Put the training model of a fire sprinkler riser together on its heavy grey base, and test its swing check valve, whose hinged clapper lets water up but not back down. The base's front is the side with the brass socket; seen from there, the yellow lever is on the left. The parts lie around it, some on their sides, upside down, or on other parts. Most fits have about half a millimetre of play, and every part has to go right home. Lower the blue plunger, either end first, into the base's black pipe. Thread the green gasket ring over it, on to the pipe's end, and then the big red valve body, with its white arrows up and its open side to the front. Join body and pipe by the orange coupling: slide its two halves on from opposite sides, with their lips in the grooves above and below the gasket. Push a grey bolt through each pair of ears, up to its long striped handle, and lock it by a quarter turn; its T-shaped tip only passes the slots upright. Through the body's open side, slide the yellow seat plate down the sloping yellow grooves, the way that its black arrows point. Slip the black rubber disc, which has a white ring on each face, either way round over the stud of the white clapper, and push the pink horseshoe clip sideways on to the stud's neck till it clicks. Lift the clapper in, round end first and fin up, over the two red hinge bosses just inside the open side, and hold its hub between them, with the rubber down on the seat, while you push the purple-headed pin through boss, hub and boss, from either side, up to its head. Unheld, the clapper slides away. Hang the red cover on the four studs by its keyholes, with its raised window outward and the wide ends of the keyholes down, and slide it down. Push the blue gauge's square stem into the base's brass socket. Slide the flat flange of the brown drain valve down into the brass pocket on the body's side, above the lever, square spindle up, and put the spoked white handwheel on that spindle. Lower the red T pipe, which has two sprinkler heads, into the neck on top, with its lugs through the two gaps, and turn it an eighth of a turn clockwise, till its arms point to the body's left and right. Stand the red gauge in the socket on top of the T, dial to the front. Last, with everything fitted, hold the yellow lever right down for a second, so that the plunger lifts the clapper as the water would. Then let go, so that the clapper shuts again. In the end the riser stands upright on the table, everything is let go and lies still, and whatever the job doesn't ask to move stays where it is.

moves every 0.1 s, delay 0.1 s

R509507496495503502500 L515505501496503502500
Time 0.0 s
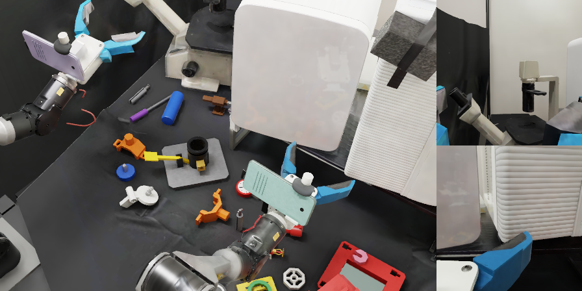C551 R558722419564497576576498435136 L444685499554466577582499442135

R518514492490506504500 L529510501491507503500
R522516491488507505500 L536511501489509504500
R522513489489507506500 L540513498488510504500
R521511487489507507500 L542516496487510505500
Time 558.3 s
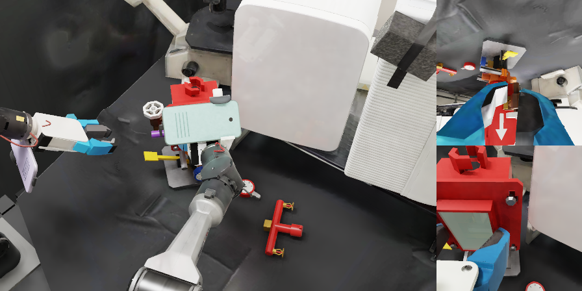C551 R488726442486549586599499516068 L440732439561570537448500586018

R500505499
R500505498
R500505498
R500507498
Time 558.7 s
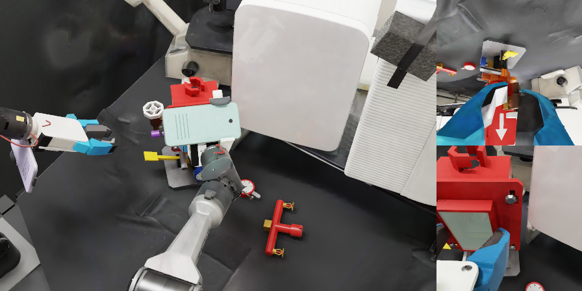C551 R488726442487549586599498516068 L440732439561570537448500586018

R500508498
R500509498
R500510498
R500510498
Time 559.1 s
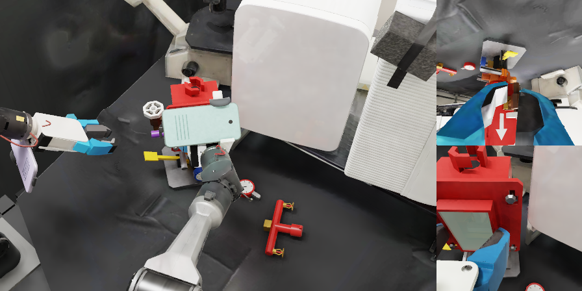C551 R488726442487548587599498516068 L440732439561570537448500586018

R500510498
R500510498
R500510498
R500510498
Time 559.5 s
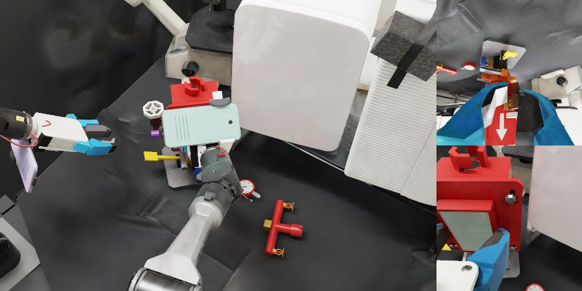C551 R488726442487548587599498516068 L440732439561570537448500586018

R500510498
R500510497
R500510498
R500506497
R500502497
R499502497
R499503497
R499504497
R499505497
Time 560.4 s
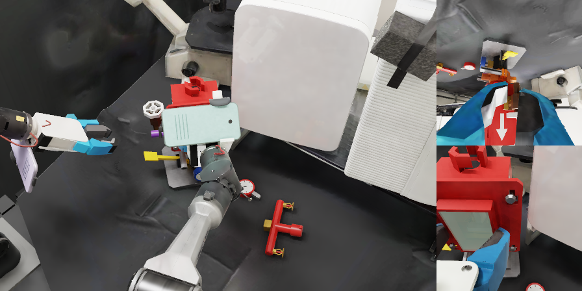C551 R488726442487548587599499516068 L440732439561570537448500586018

R499506497
R500507496
R500509496
R499510496
R499510496
R499511496
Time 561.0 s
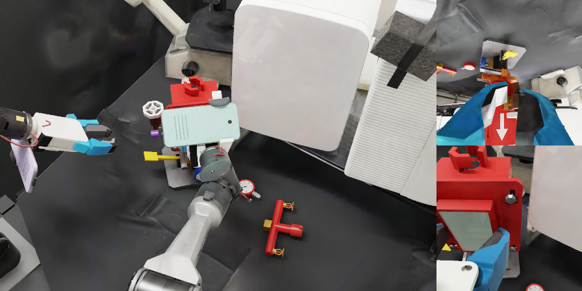C551 R488726442487548587599498516068 L440732439561570537448500586018

R500511496
R500511497
R499511497
R499511496
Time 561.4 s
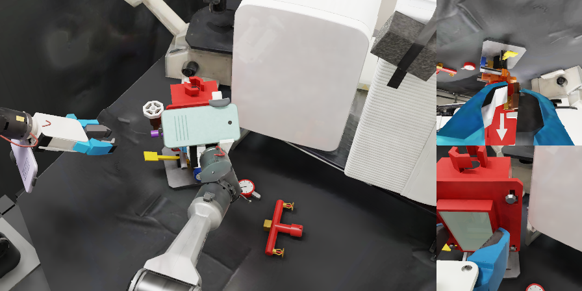C551 R488726442487547587599498516068 L440732439561570537448500586018

R500511496
R500511497
R500511497
R499511497
R499511496
R499510497
R499505496
R499501496
R498500496
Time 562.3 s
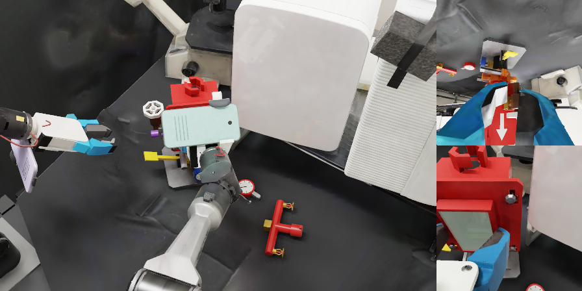C551 R488726442487547587599499515068 L440732439561570537448500586018

R498500496498497499490
R497501496499497499490
R497501496499497500490
R497501496499497500490
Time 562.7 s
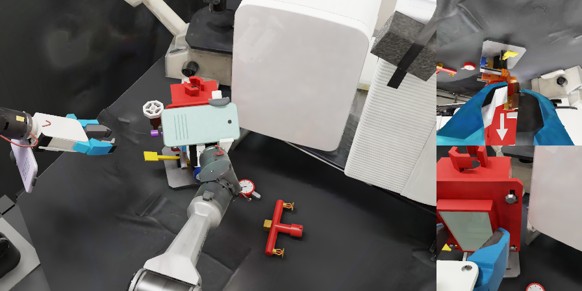C551 R488726442487548587599498515068 L440732439561570537448500586018

R497501495
R497501496
R497501496
R497500497
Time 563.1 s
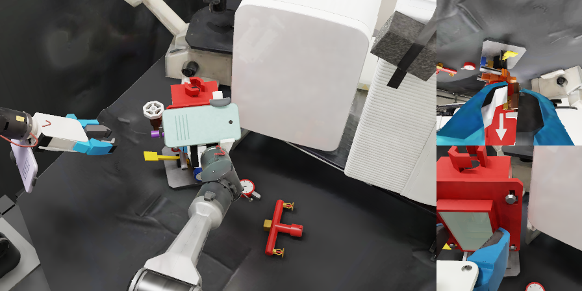C551 R488726442487548586599499516068 L440732439561570537448500586018

R497500498
R498500499
R498499499
R498500499
R497499500501500500509
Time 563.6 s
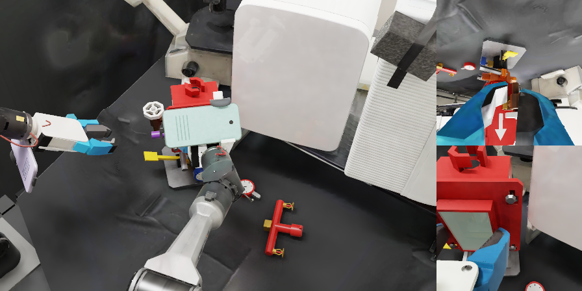C551 R488726442486548586599498517068 L440732439561570537448500586018

R497498502502500500500
R498498502
R497499501
R498499501
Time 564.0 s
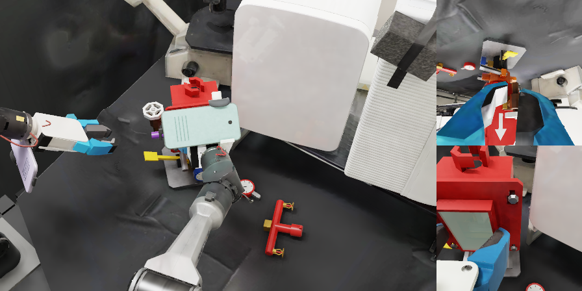C551 R488726442485548586598498518069 L440732439561570537448500586018

R498499501
hold
hold
hold
hold
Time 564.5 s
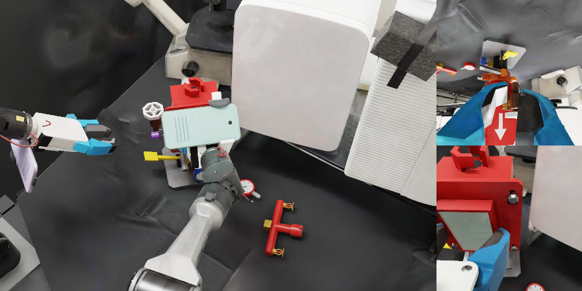C551 R488726442485548587598498518069 L440732439561570537448500586018

hold
hold
hold
hold
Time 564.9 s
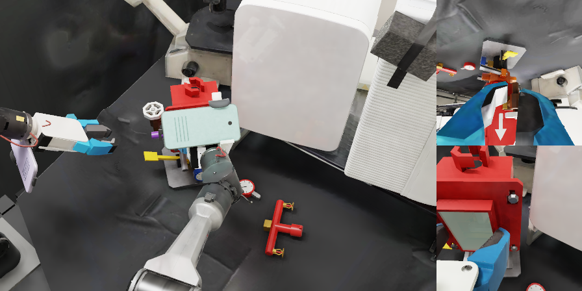C551 R487726442486548587598498517069 L440732439561570537448500586018

R501500500
R502501500
R502502500
R502503500
R502504500
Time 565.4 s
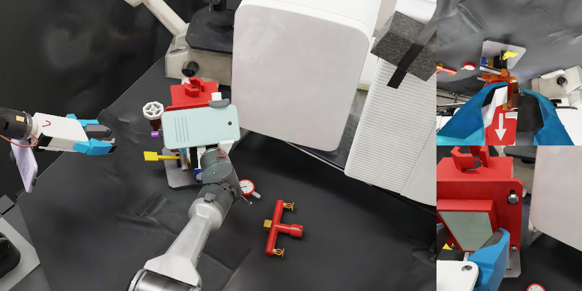C551 R487726442486547587599498517069 L440732439561570537448500586018

R503506499
R502507499
R502508499
R502509499
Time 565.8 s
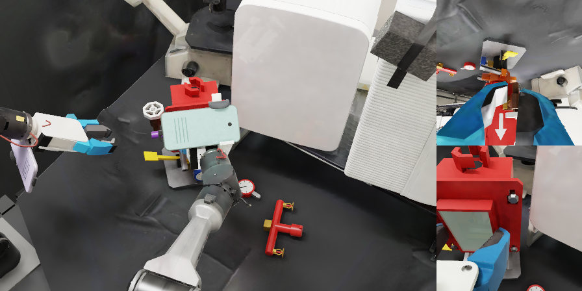C551 R487726442486546588599498517069 L440732439561570537448500586018

R502510499
R503510499
R503511498
R503511498
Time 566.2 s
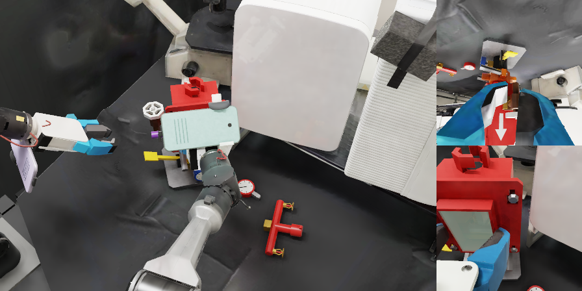C551 R487726442486545588599498517069 L440732439561570537448500586018

R502511498
R503511499
R503511499
R503511498
R502511498
R502510499
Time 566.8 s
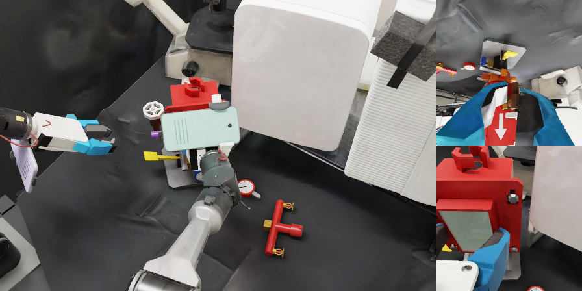C551 R488726442486545588599498516069 L440732439561570537448500586018

R500509499
R499506499
hold
hold
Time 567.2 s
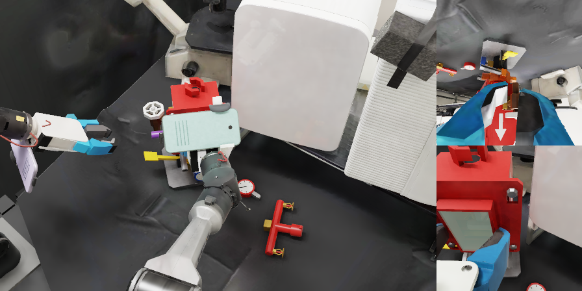C551 R488728442486546588599499516069 L440732439561570537448500586018

hold
R500501500500497500506
R502500500500495500500
R503500501500493499500
R504500501500493499500
R504500500500493500500
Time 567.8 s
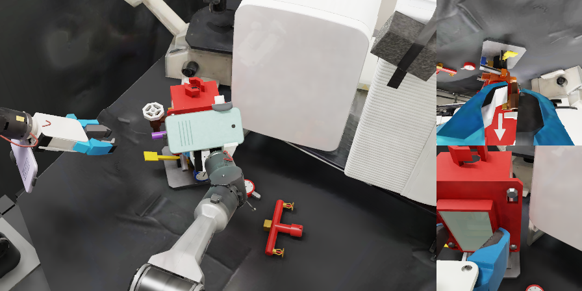C551 R488728442482546587598499521069 L440732439561570537448500586018

R504500500500493500500
R503499500500495499500
hold
hold
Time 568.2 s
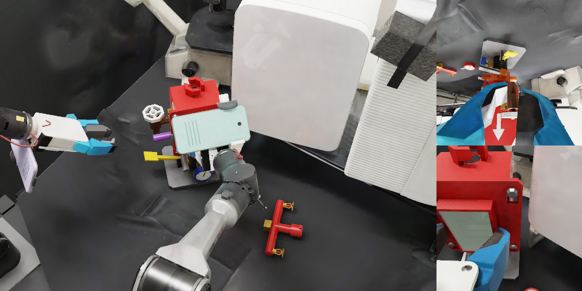C551 R489728442477546586596499527069 L440732439561570537448500586018

hold
hold
hold
hold
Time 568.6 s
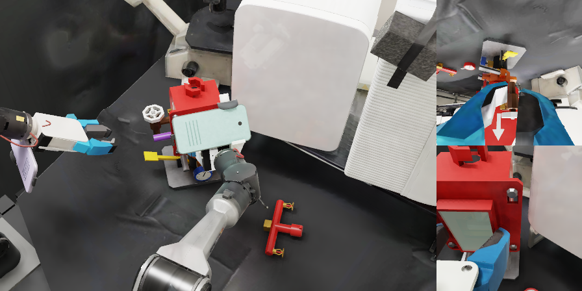C551 R489728442476546585596499527069 L440732439561570537448500586018

hold
hold
R500500500500500500516
R500500500500500500516
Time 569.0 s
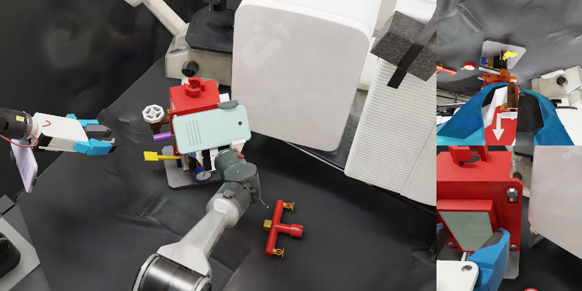C551 R489729442476547585596498528075 L440732439561570537448500586018

R500499500500501500509
hold
R499499501
R499498501
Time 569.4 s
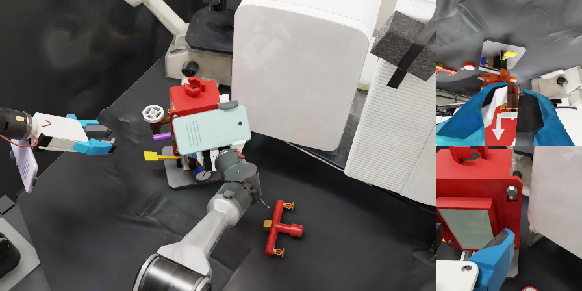C551 R490729442476547585596498528084 L440732439561570537448500586018

R504499487
R509500473
R512502463499505504500
R513504459497509508500
R506502472498508508500
